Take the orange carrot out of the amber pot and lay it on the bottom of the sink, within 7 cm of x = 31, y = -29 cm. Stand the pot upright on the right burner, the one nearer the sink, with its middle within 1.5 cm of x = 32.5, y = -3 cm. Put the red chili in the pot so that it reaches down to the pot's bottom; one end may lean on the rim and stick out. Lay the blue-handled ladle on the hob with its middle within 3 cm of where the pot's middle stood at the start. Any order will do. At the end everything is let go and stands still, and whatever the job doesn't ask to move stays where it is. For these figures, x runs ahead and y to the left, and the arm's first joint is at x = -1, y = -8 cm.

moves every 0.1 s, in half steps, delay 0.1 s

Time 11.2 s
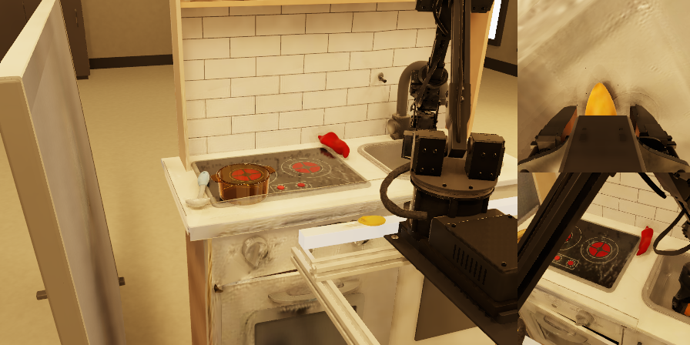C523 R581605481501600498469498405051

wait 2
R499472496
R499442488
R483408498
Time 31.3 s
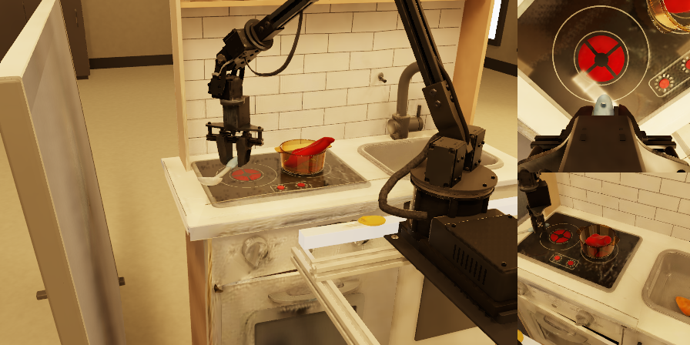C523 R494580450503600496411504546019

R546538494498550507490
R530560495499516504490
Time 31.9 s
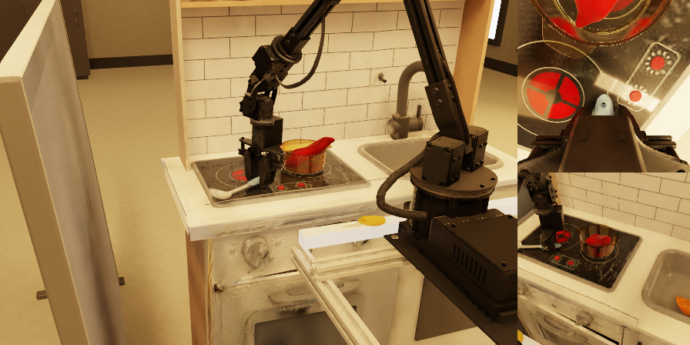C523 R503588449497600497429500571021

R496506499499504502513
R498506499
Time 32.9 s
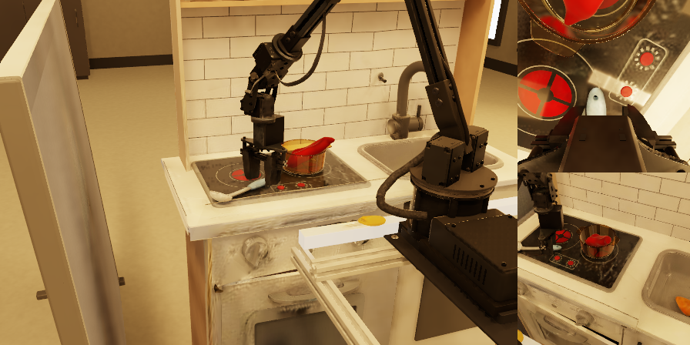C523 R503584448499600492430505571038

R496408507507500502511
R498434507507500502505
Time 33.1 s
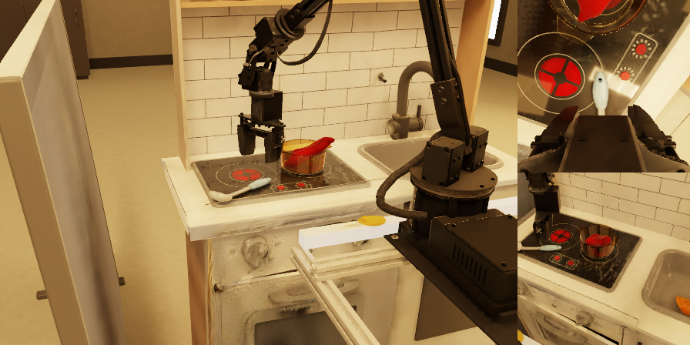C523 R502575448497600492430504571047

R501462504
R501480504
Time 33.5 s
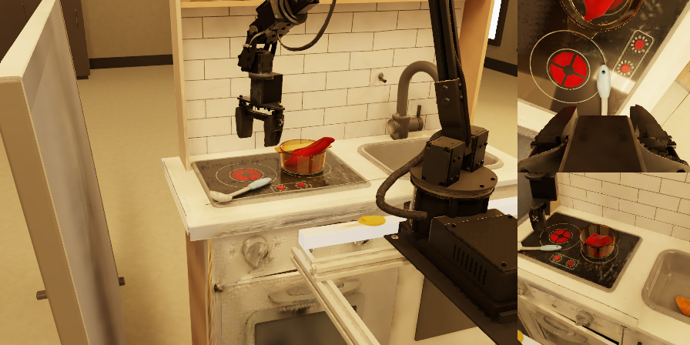C523 R502570449496600493430502572051

R502490501
R503490503
R500494502
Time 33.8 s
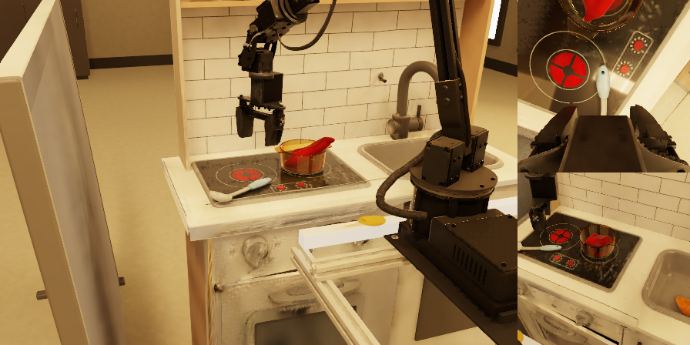C523 R502569449497600494430502571051

R500496500
hold
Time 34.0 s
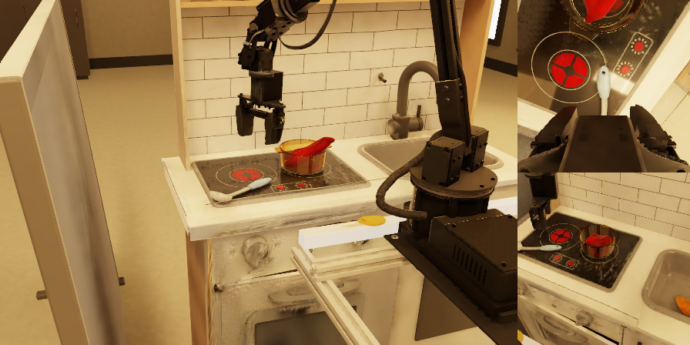C523 R502569449497600494430502571051

hold
hold
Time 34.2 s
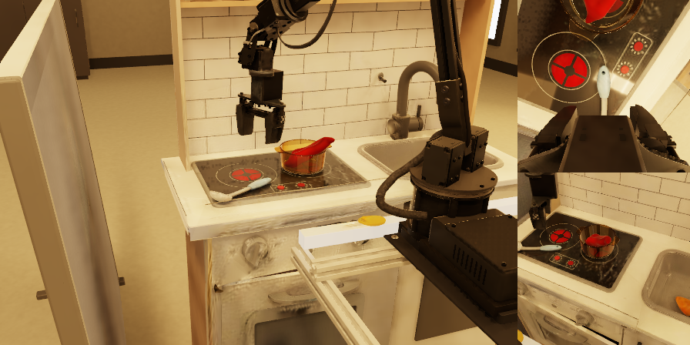C523 R502569449497600494430502571051

hold
hold
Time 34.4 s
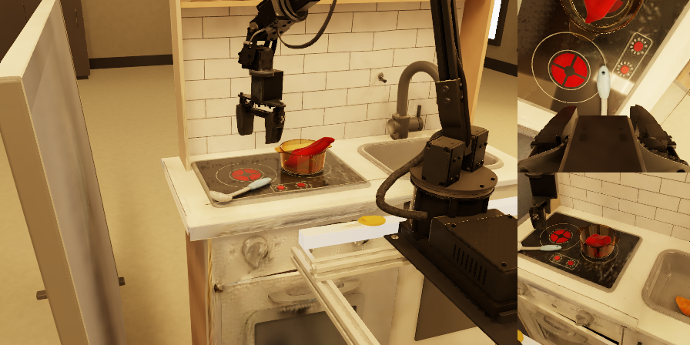C523 R502569449497600494430502571051

hold
hold
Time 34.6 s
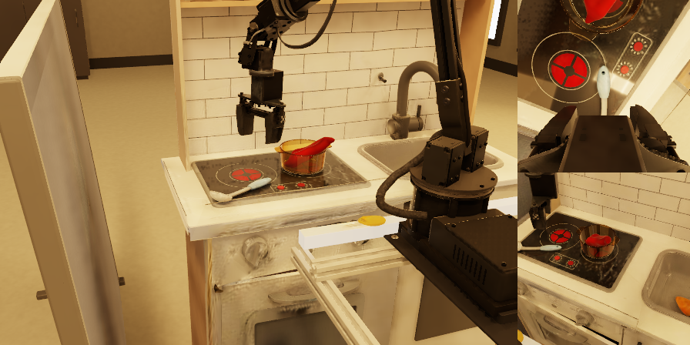C523 R502569449497600494430502571051

hold
hold
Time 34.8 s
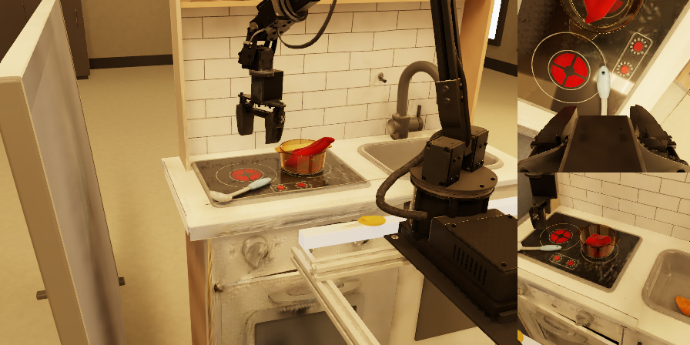C523 R502569449497600494430502571051

hold
hold
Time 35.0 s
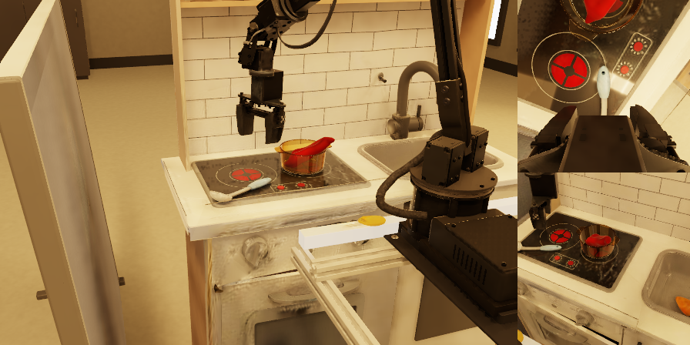C523 R502569449497600494430502571051

hold
hold
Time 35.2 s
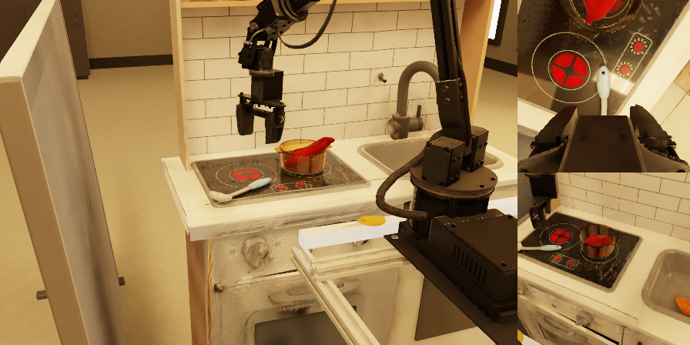C523 R502569449497600494430502571051

done
